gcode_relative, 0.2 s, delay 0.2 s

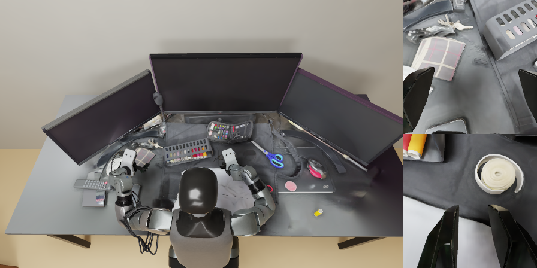R 338 -102 87, 65 22 -73, 36 -93 3, 25. L 282 298 172, 73 -25 -63, -30 -95 4, 82. Camera -188 -16 1130, 55 4 -83, 5 -100 -1

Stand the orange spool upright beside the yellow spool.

T1 G91 G1 X1.2 Y19.4 Z-7.3 A0.5 B-1.7 C-2.5 S23.6
T2 G91 G1 X0.0 Y0.0 Z0.0 A0.0 B0.0 C0.0 S81.8
